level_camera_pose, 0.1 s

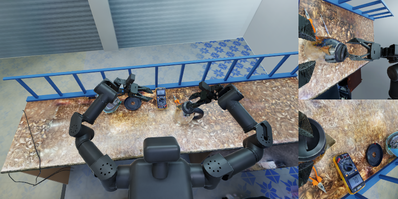R 265 1004 639, -64 75 16, 22 -1 97, 49. L -4 911 637, 89 46 -3, -4 1 -100, 40. Camera 1226, -2 83 56, 100 3 0
R566751410436575516522499597049 L499728409589546497496501400040

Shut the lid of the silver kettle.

R566753409437576514522500598050
